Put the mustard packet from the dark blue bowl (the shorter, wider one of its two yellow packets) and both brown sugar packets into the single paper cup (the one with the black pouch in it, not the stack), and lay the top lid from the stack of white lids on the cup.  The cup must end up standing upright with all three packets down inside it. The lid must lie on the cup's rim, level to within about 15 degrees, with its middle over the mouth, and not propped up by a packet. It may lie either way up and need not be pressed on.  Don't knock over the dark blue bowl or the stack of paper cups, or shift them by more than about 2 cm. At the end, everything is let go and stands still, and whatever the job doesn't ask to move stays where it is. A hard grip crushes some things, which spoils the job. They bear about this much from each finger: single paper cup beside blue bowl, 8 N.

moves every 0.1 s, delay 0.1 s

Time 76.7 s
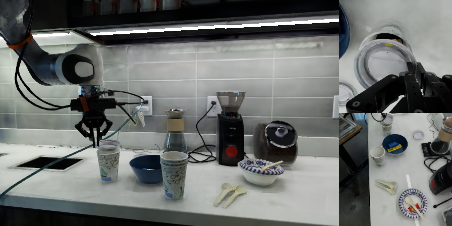C505 R434548427500599512405504469010e396431319

R503505498503500498490
R503503499503501498490
R503502499503501498490
R502502498502501498514
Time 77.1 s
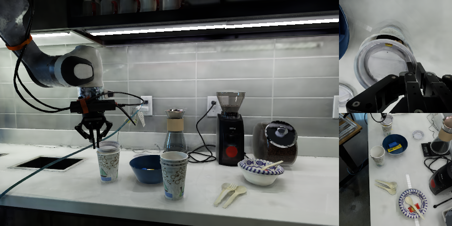C505 R434549427501599513405505469010e396431319

R501500498501500499514
R500499498501500499514
R500497499501500499506
R499497499
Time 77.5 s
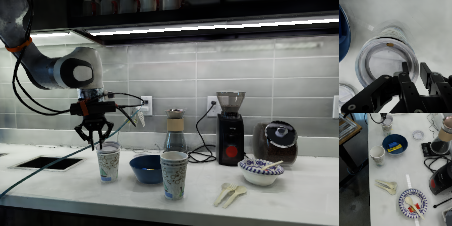C505 R435550427501599515405506469024e396431318

R499498499
hold
hold
hold
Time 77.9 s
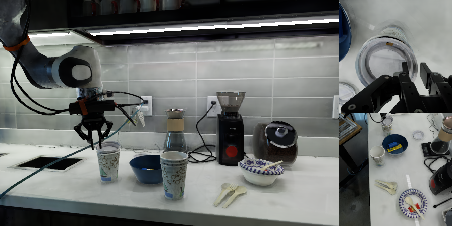C505 R434549426502599515405507469024e395431317

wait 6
R500490500
R500480500
R497468494
R494459487
R490452477
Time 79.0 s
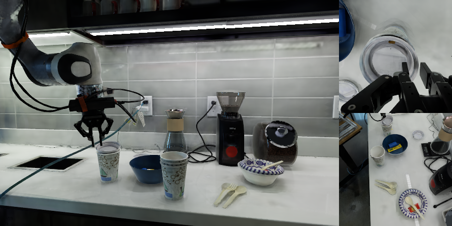C505 R435544426503599516405508470024e393430314

R487449469
R489462473
R491477480
R494492486
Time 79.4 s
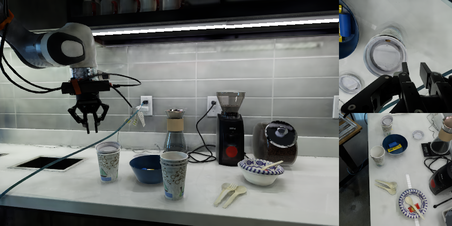C505 R433531421504599517405508470024e386430306

R495501491498499502500
R497503493497499502500
R497502495498499502500
R498500497
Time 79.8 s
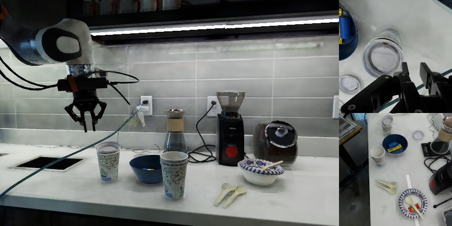C505 R432531418503599515405508470024e384430303

R498499499
hold
R500498500
R500498501
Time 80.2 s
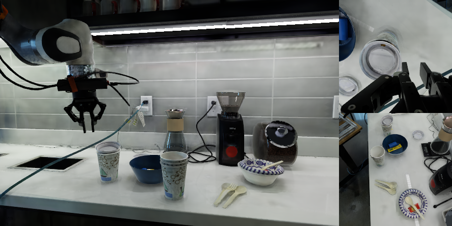C505 R431532418502599515405506469024e384430303

R500498501
R500498501
R500498501
hold
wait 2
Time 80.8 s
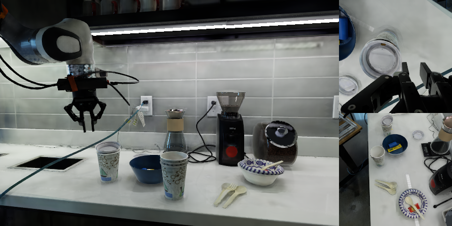C505 R431531418502599515405507469024e384430303

hold
hold
hold
hold
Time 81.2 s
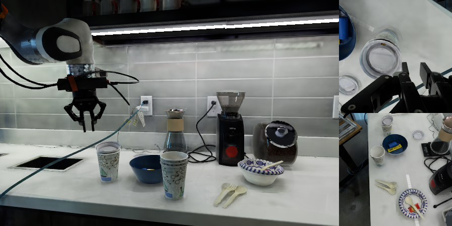C505 R431531418502599515405507469024e384430303

hold
hold
hold
hold
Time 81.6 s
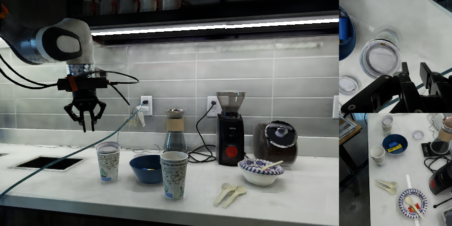C505 R431531418502599515405507469024e384430303

hold
hold
hold
hold
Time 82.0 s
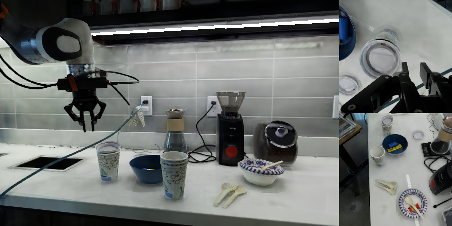C505 R431531418502599515405507469024e384430303

done
